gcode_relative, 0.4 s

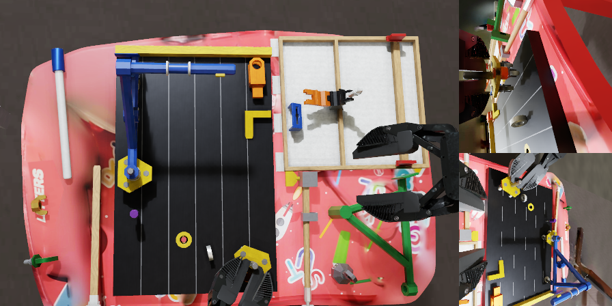R 360 -227 198, -3 76 -65, 100 4 0, 50. L 226 -85 83, 75 -43 -50, 50 87 1, 11. Camera 301 7 858, 14 -8 -99, -1 -100 8

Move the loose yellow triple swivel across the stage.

T1 G91 G1 X0.0 Y0.0 Z0.0 A0.0 B0.0 C0.0 S49.9
T2 G91 G1 X-0.6 Y-1.0 Z-9.4 A-0.5 B0.0 C0.5 S0.0
